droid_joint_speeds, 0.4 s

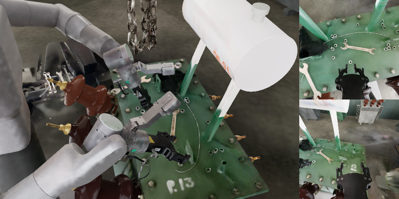R joints -6 20 -4 -126 31 62 -15, 459 -227 159, 80 10 -58, 14 -99 1, 70. L joints -60 31 80 -93 -120 35 63, 477 64 50, 41 -10 -91, -24 -97 0, 26. Camera 211 -718 812, 24 72 -66, 95 -32 0

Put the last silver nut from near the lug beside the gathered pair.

[0.00, 0.00, 0.00, 0.00, 0.00, 0.00, 0.00, 0.00, 0.03, -0.10, 0.05, 0.22, 0.15, 0.00, -0.17, 0.62]
